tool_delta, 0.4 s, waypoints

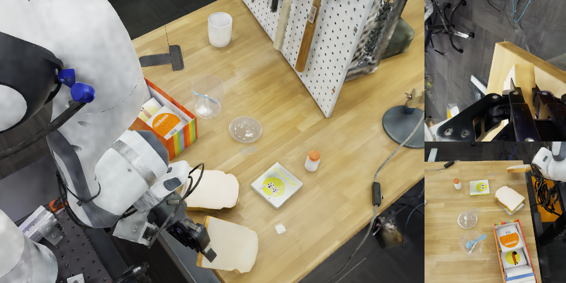R -11 859 327, 59 68 -44, -53 74 42, 13. Camera 944, 0 81 58, 100 0 0

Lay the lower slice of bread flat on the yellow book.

R352489474499537509488
